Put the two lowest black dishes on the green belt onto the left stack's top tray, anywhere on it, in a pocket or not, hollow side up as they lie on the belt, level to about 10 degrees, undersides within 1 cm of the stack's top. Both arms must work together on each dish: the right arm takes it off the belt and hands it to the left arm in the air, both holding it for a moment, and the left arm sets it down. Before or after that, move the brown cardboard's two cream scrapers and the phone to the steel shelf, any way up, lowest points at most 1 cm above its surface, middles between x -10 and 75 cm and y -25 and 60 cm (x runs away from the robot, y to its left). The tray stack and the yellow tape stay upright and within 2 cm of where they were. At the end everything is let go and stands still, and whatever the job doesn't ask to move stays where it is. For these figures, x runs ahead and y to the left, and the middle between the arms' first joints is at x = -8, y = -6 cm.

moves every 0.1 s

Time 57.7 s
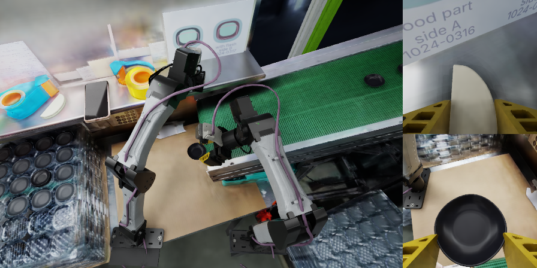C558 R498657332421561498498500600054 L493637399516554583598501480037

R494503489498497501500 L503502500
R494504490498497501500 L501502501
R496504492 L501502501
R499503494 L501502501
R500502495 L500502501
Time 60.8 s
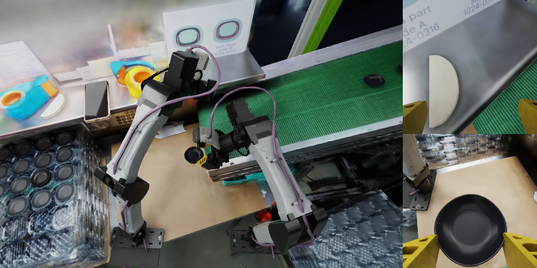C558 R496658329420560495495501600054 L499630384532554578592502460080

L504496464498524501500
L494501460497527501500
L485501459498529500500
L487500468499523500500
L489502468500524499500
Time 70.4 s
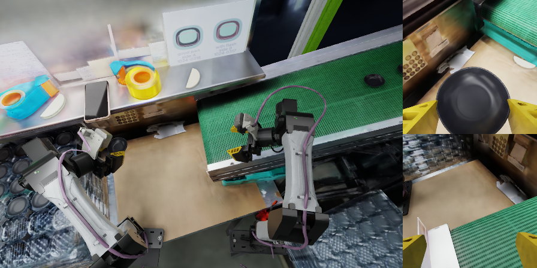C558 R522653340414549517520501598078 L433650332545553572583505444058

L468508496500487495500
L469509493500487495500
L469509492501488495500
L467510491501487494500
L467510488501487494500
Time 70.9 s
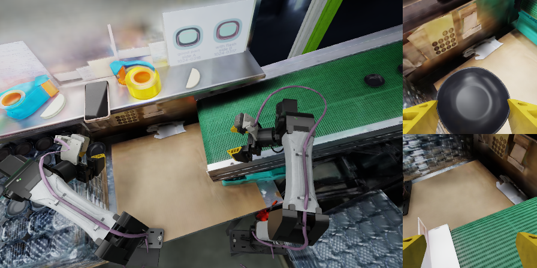C558 R522653340414549518520500598078 L413654329526554580594503467058

L468509486502488495500
L468509485502488495500
L481507490503492495500
L481507488503492495500
L478507485504491496500
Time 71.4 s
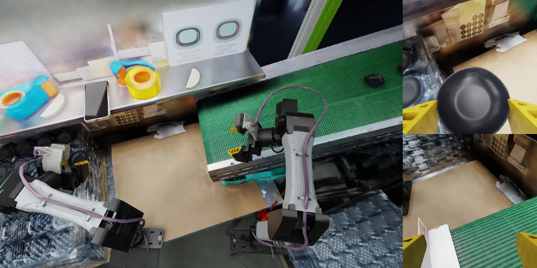C558 R522653340414549518520500598078 L401657324513555582598502483058

L470508481504489496500
L479507487504492496500
L480508486504493497500
L478508484505492498500
L472510479505490498500
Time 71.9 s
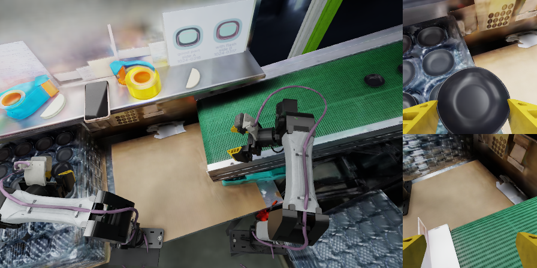C558 R522653340414549518520500598078 L387661315499555583600501500058

L479509485505493497500
L480509484505493498500
L479510482506493498500
L474512477506491498500
L480510484506493498500
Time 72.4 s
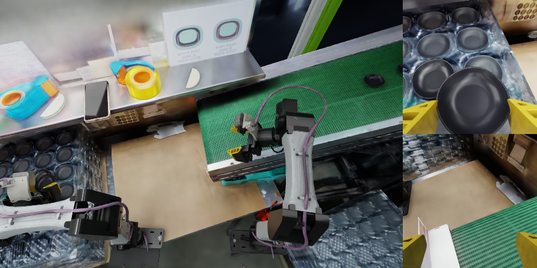C558 R522653340414549518520500598078 L375666306488555583599501513058

L485511487505494499500
L489510489506495499500
L488511488506495499500
L489511490506496498500
L493508494505498498500
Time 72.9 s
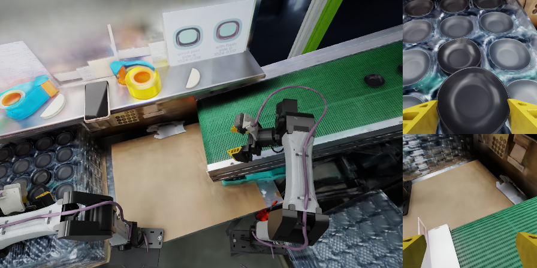C558 R522653340414549518520500598078 L369670301482554582598501520058

L497507497505499499500
L500507499505499499500
L501508500506499498500
L501509501506499498500
L501508501506499498500
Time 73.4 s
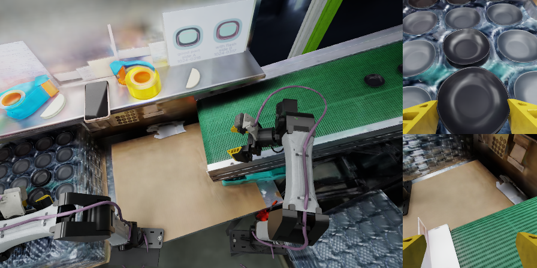C558 R522653340414549518520500598078 L367674299480554582598502522058

L501508501506499498500
L502505501505499497500
L502503502505500497500
L503501502505500497500
L504500502505500497500
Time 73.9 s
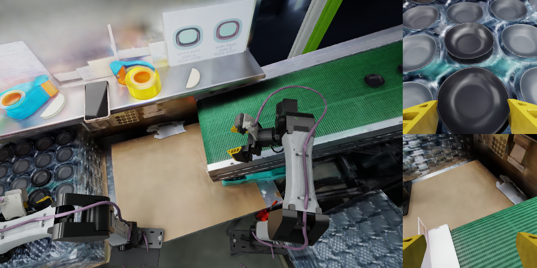C558 R522653340414549518520500598078 L366676298480554582597502523058

L504499503505500497500
L505499503505500497500
L505500503505500497500
L505500502504500497500
L504500502503500498500
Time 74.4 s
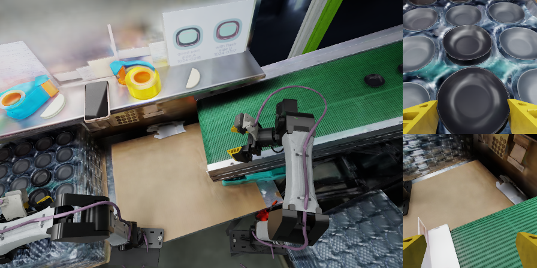C558 R522653340414549518520500598078 L367676299480551584597500523058

L502500501
hold
hold
hold
hold
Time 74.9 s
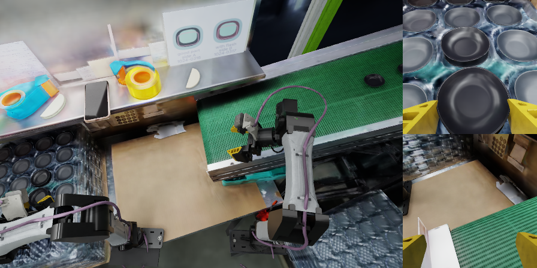C558 R522653340414549518520500598078 L367676299481550585597499523058

L500500500500500500521
L500500500500500500521
L500500500500500500514
hold
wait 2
L504487497
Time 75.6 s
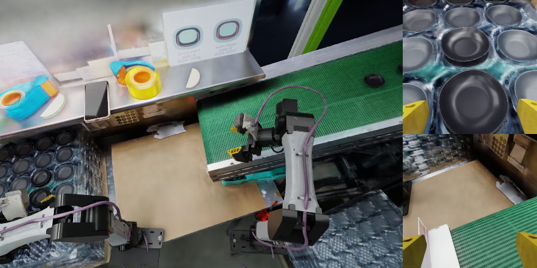C558 R522653340414549518520500598078 L367676299481550585597499523078

L507474495499502500500
L517470505499507501500
L526473517498512502500
L537486528498515501500
L541490533497517502500
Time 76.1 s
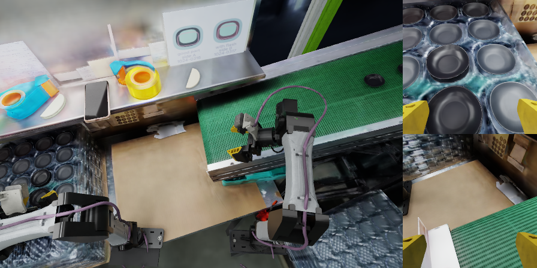C558 R522653340414549518520500598078 L373669303489549586599499513078

L542492534497517504500
L532496524497512502500
L531500521497512502500
L532502521497513502500
L538502525496516502500
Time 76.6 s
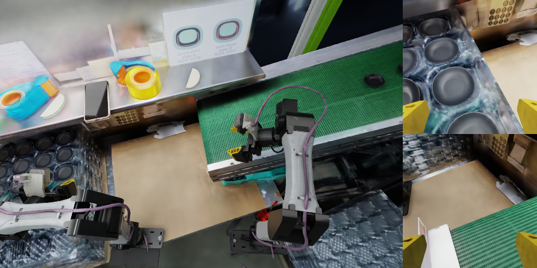C558 R522653340414549518520500598078 L386667314505549587600501493078

L542501526496518503500
L542501524496518503500
L538503519496516502500
L538505518496517502500
L539506517496518502500
